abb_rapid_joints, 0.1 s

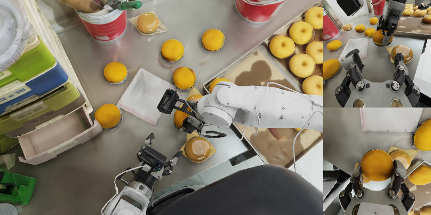R joints -29 -37 13 -111 -22 18 64, 377 -151 61, 20 24 -95, 63 -77 -6, 82. L joints 101 -82 -63 -105 102 -25 -1, 329 -52 90, 58 -78 -22, -81 -58 -10, 91. Camera 197 23 1001, 26 -12 -96, -42 -91 0
T_ROB_R: MoveAbsJ [-28.6,-36.6,12.5,-110.7,-21.7,18.2,63.9], vmax, fine, tool0;
T_ROB_R: g_MoveTo 82.1;
T_ROB_L: MoveAbsJ [101.4,-81.9,-62.6,-104.5,102.0,-25.1,-0.8], vmax, fine, tool0;
T_ROB_L: g_MoveTo 90.8;

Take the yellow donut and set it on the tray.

T_ROB_R: MoveAbsJ [-28.6,-30.6,13.2,-111.6,-20.5,11.7,62.6], vmax, fine, tool0;
T_ROB_R: g_MoveTo 79.9;
T_ROB_L: MoveAbsJ [105.0,-78.6,-66.5,-109.9,98.5,-27.2,-3.4], vmax, fine, tool0;
T_ROB_L: g_MoveTo 91.0;
